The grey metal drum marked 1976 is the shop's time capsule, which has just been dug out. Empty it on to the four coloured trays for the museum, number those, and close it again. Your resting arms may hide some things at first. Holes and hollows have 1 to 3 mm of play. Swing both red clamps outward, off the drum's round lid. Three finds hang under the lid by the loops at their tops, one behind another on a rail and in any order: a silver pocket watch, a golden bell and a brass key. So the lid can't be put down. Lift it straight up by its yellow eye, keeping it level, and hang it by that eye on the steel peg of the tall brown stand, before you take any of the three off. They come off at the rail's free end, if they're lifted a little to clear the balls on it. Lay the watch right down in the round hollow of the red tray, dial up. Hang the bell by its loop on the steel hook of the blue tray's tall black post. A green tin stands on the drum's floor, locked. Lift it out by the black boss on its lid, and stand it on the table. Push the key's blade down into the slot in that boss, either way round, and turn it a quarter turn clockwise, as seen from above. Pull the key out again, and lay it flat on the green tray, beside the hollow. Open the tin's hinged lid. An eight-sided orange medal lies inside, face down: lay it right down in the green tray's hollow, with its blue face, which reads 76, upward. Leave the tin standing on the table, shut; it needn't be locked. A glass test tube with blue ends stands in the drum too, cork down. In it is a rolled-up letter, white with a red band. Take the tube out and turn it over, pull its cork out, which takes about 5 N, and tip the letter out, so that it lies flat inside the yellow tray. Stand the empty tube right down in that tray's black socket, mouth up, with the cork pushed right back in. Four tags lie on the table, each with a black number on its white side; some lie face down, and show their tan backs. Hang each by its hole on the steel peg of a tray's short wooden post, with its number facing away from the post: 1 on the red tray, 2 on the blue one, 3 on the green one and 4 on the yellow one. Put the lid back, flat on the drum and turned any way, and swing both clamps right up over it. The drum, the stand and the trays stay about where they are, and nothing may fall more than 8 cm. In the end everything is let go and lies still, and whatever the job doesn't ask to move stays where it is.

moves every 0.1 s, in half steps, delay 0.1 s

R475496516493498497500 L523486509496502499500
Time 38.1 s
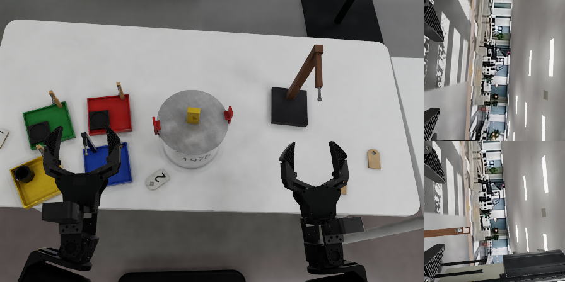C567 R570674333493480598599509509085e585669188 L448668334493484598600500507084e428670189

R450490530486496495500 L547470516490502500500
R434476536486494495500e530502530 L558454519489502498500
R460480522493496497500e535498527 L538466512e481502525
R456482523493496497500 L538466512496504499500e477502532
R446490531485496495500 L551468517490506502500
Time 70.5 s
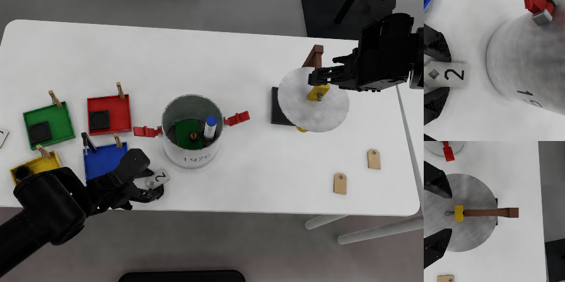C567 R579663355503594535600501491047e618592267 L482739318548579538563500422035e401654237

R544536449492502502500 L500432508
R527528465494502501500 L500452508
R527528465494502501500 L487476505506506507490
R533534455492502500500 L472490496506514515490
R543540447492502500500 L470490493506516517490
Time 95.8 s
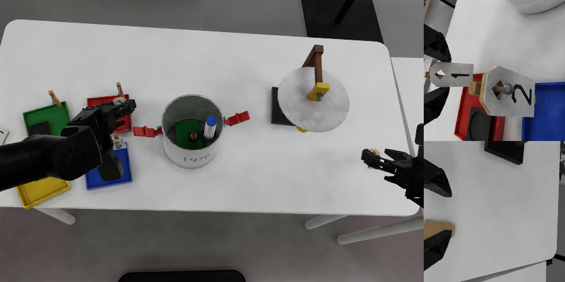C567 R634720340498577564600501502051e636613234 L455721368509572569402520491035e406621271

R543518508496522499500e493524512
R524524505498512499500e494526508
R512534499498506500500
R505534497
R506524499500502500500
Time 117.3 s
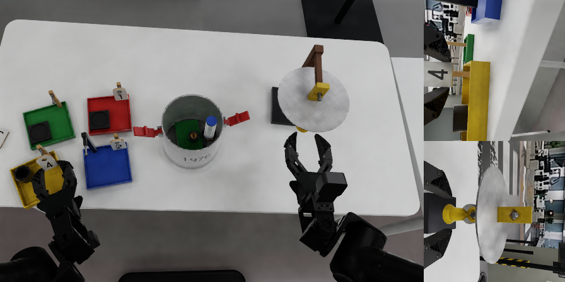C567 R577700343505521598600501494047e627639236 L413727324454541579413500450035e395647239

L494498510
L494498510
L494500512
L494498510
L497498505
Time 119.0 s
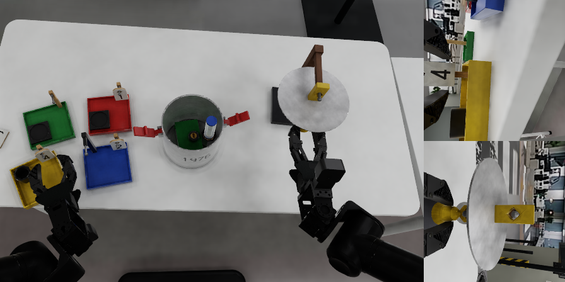C567 R578701350506521598600500494024e624641239 L411728328454540579414500449044e396647240

R502500500500500500476 L522482464
L526484455
L526484453
L487486464494510499500
L449490475489520498500
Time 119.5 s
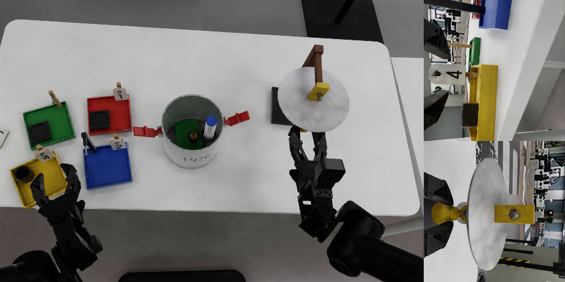C567 R578701350506521598600500494024e624641239 L415724320455540580413500451045e393644237

L428488482492520500500
L439488485491522498500
L437488484492522500500
L437486486494520501500
L441496501492522500500
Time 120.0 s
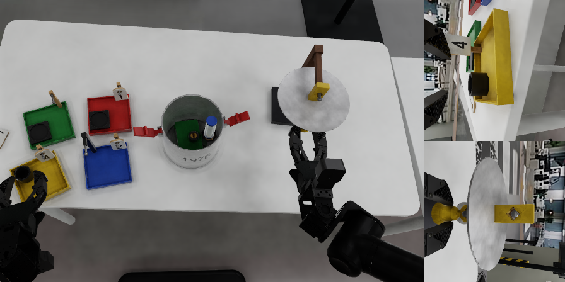C567 R578701350506521598600500494025e624641239 L399721316472547584405498470045e380628227

L437500519489526498500
L447496521492518502500
L453498538495516503500
L466508555494522499500
L451504561494520501500
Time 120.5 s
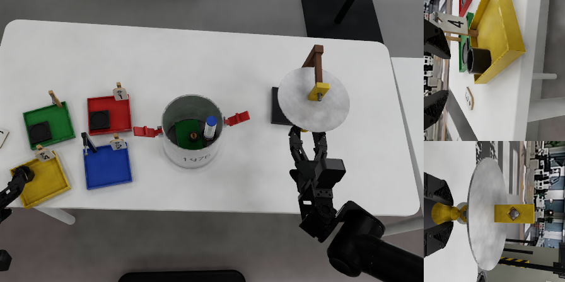C567 R578701350506521598600500494025e624641239 L388723321491555583400498491045e376619222

L452506560494520501500
L457508563494520501500
L455508564494518501500
L452502560494520501500
L450498551494518501500
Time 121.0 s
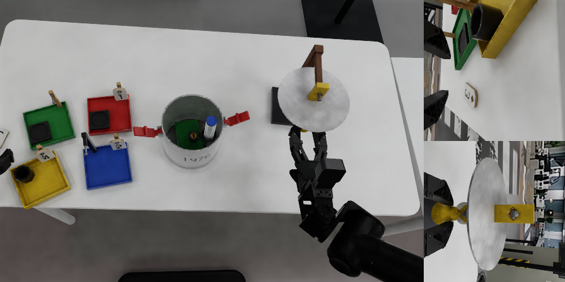C567 R578701350506521598600500494025e624641239 L379726335509561579401500511045e378621229

L452496542497514503500e515524527
L465498533497510503500e514524524
L475512516498504500500
L484520504500504500500
L491524496
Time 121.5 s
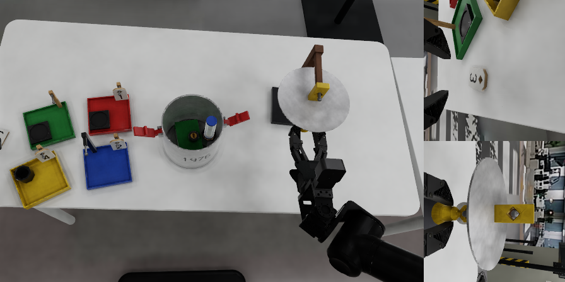C567 R578701350506521598600500494025e624641239 L372727343517563575402500522045e382626235

L489518496
L493518497498502500500
L493518497
L493516497
L493516496499502502500
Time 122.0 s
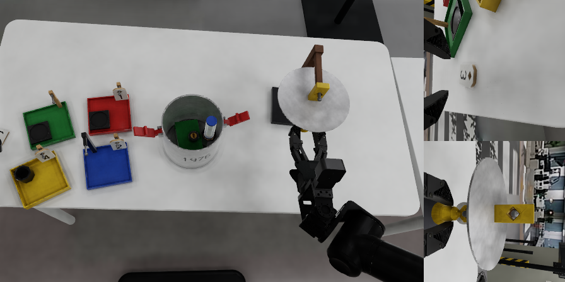C567 R578701350506521598600500494025e624641239 L370731343518564575403501523045e384630238

L497512497
L497506497
hold
hold
hold
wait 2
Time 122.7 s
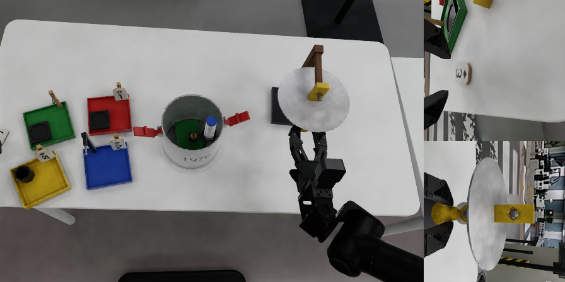C567 R578701350506521598600500494025e624641239 L369732343519564574403500524045e385631239

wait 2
L503510505500502500500
L504518509
L504518507500504500500
L499512506
L497508505
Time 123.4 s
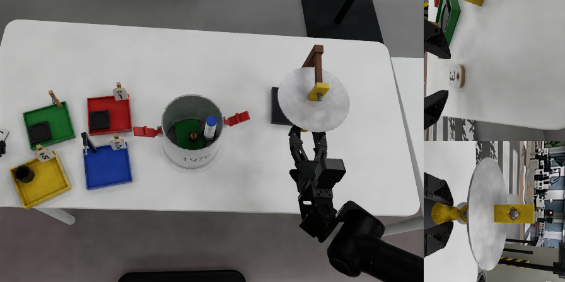C567 R578701350506521598600500494025e624641239 L371735344521564574404500527045e388635241

L500510502
L500512502
L499514502
L499508502
L496500501502500500460
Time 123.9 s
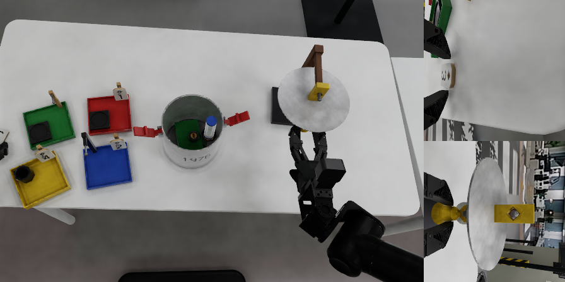C567 R578701350506521598600500494025e624641239 L371739344521565573404500527045e391638243

L498498500500500500460
L498500500500500500463
L500502500500500500465
L500502500500500500465
L500502500500500498465
